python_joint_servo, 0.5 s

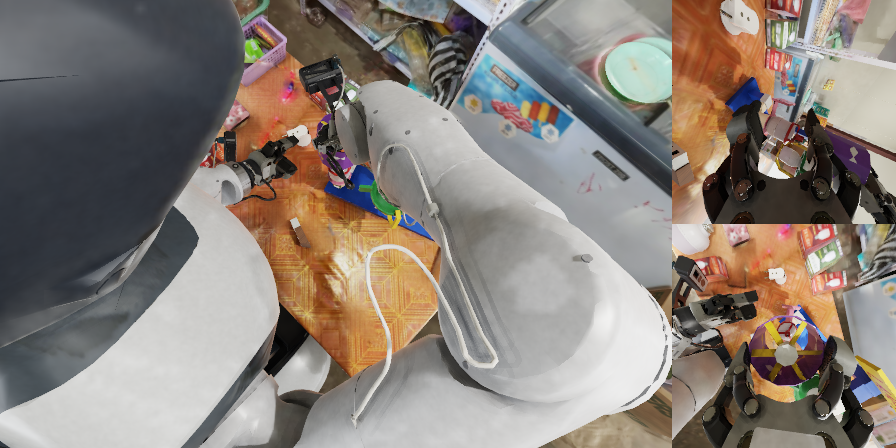R joints 50 -83 -45 -103 39 -3 24, 390 72 300, 17 47 -87, 94 -35 -1, 97. L joints 84 -42 -29 -130 -47 -3 67, 336 169 173, 89 1 -46, 45 14 88, 54. Camera 128 -177 925, 20 19 -96, 71 -71 1
right.servo_j([0.872, -1.457, -0.793, -1.797, 0.683, -0.061, 0.411])
right.gripper.move(0.097)
left.servo_j([1.467, -0.729, -0.514, -2.272, -0.812, -0.056, 1.177])
left.gripper.move(0.054)

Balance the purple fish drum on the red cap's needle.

right.gripper.move(0.092)
left.servo_j([1.445, -0.856, -0.751, -2.273, -1.234, 0.014, 1.262])
left.gripper.move(0.053)
